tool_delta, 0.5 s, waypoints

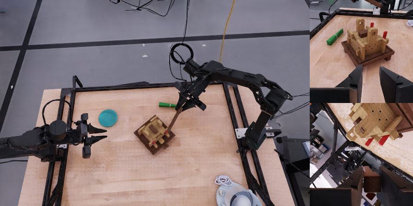R 97 808 369, -65 44 -63, 71 65 -28, 17. L -227 822 260, 90 38 20, 22 -1 -98, 20. Camera 996, -1 90 44, 100 1 0

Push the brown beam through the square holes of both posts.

R572537485508494592485 L500500500500500500499
